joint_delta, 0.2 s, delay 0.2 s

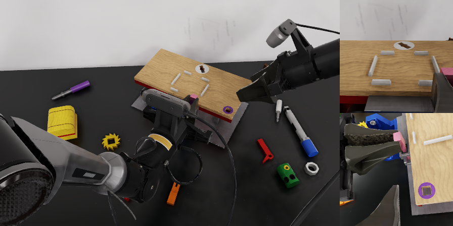R joints 1 107 -74 60 60 -78, 409 -134 151, 22 72 -65, 79 -53 -32, 80. L joints -46 121 -50 -18 -59 10, 406 -16 108, 87 -47 -14, -48 -88 -2, 13. Camera 14 19 567, 62 2 -78, -1 -100 -3

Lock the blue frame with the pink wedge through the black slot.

R500500500500500500501 L501513501503490491487
